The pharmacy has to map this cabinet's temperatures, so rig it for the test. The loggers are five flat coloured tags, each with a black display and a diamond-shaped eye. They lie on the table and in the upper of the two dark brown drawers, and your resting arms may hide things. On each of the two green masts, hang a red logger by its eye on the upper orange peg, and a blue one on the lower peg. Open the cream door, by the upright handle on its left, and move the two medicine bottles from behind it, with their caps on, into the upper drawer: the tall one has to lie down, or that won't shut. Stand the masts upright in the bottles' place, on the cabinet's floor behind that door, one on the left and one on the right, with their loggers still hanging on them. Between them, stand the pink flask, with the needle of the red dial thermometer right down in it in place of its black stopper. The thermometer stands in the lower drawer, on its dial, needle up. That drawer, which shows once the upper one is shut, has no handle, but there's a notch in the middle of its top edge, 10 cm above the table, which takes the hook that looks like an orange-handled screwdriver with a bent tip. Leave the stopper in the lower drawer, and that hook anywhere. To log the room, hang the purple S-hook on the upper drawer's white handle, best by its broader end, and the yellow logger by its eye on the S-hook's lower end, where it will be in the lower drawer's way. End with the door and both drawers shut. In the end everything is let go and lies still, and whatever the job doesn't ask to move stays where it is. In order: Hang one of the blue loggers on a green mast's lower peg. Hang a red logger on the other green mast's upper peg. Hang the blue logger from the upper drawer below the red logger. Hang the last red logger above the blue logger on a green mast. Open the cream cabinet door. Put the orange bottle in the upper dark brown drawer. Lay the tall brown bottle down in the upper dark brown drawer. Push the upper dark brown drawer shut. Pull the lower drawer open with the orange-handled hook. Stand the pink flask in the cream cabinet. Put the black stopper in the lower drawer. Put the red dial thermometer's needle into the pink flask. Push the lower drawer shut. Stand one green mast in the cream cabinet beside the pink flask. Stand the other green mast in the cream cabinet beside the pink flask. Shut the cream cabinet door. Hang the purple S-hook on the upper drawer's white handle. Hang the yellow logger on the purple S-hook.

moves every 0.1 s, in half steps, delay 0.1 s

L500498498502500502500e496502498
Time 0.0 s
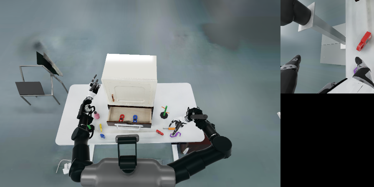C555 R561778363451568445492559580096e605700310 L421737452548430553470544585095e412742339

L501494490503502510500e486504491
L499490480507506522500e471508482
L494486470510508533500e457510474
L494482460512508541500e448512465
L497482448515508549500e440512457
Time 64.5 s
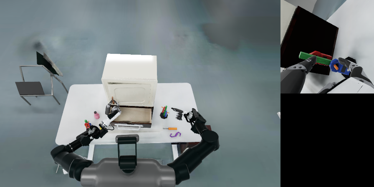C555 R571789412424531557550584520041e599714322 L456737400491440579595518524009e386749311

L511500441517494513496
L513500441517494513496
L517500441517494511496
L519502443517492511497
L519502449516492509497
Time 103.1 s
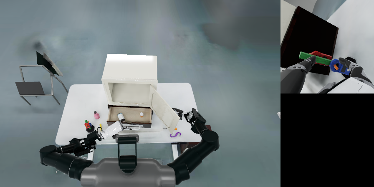C555 R571789412424531557550584520042e599714322 L486758349588547493542428555053e377736307

L487518519492480494500e504534464
L479524525490474493500e507540452
L470530528488468493500e507542440
L458536534486464495500e510542430
L444544533486460495500e512536423
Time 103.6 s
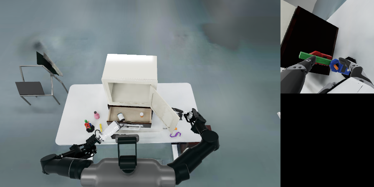C555 R571789412424531557550584520042e599714322 L480763355590542510526430567053e378744296

L432552530486456499500e515530417
L423556524484456501500e517522415
L419556516484458503500e519514417
L419554508486460505500e518506425
L426548500486466505500e518500437
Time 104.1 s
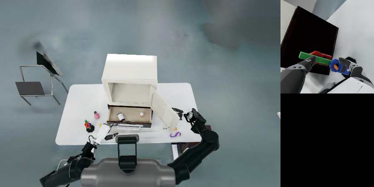C555 R571789412424531557550584520042e599714322 L462775363580546538499438579053e382750277

L442538497490476503500e513498451
L464524496494486504500e510498470
L484512497496494502500e505498488
L498504498
hold
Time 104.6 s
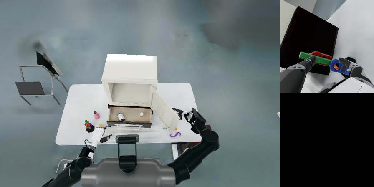C555 R571789412424531557550584520042e599714322 L451782362572551546488443582053e384750268

hold
hold
L502500506500500500488
L501502514500500500488
L502500534500500500495e524530505
L503502550e531540512
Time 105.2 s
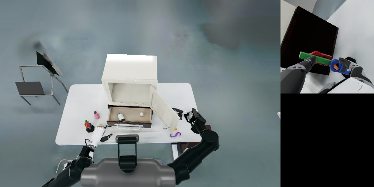C555 R571789412424531557550584520042e599714322 L452782364573552546488444582047e385752269

L502498564
L504498572
L501496548
L499496548
L500498564
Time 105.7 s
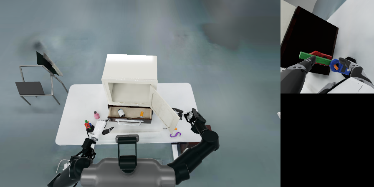C555 R571789412424531557550584520042e599714322 L453782378573551546488444582047e390759276

L501496548
L501496546
L501500560
L502498564
L501496556
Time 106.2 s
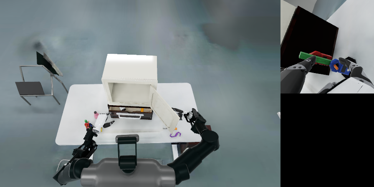C555 R571789412424531557550584520042e599714322 L453782391573551546488444582047e393762287

L502496540
L500498530
L499498520
L499498514
L498492504
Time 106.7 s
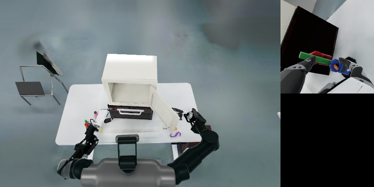C555 R571789412424531557550584520042e599714322 L454782399573551546488444582047e395763294

L498484496
L497468484
L497462474
L497468478
L497478484
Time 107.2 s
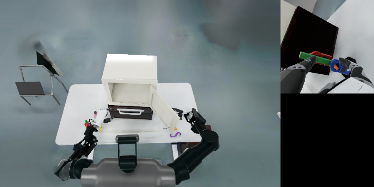C555 R571789412424531557550584520042e599714322 L454776396573551546488444582046e393762292

L496490494
L496498498
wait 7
R502500500e500500500
R508500502502498496500e502502498
R514502505507496490500e502502496
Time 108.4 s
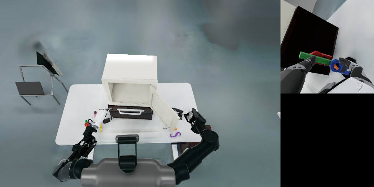C555 R571788413424531557550584521042e599714322 L453774395572551546488444582046e391761290

R522506505511494485500e502504496
R526506505513492481500e504506494
R528506506513490479500e504508492
R530504508517488477500e504510492
R532504508520484473500e504510492
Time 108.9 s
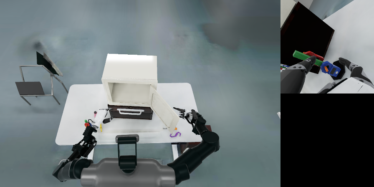C555 R577789415425537555561571534043e599715321 L453774395572551546488444582046e391761290

R532502508520482469500e507510490
R528498508522480469500e507512490
R524500503522476469500e507512488
R518500499522474467500e507512486
R512500497522472467500e507512486
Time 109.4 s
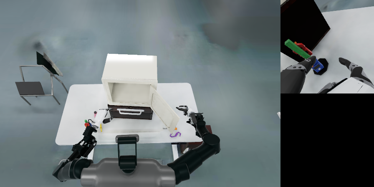C555 R583788418427548549568542560043e601718319 L453774395572551546488444582046e391761290

R503502490520468469500e507512486
R497506486518466471500e507512486
R493508480518464471500e507512484
R488514471516462471500e507512484
R486520463512460473500e507510484
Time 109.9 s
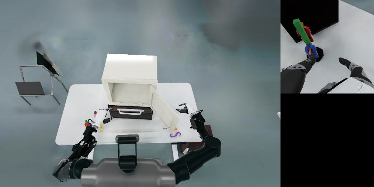C555 R582788415429561536551510585043e602721315 L453774395572551546488444582046e391761290

R482524457509460474500e507510484
R485526453507460476500e507510484
R483530447503460478500e507510484
R485534443501462478500e507508484
R487536439501464480500e507506484
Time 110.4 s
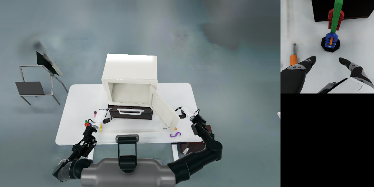C555 R576794403435575514515494599043e604723312 L453774395572551546488444582046e391761290

R489536439499466484500e505506486
R493534442497468486500e505506488
R497532444495472486500e505504488
R501530448495476488500e505504488
R501526454494480492500e503504490
